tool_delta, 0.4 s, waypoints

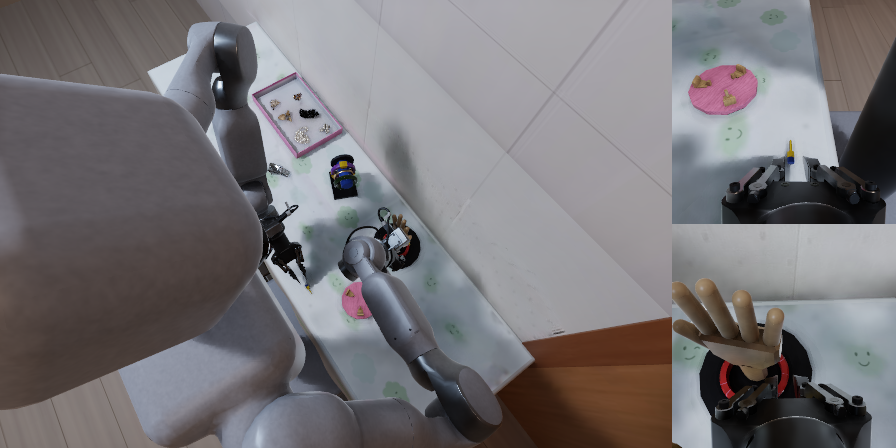R 192 1050 330, 43 86 29, 55 0 -84, 16. L -100 1070 258, 40 72 -57, -82 0 -57, 19. Camera 1105, 0 93 38, 100 0 0

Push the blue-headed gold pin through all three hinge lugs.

R500500500500500500499 L494498532500500500499
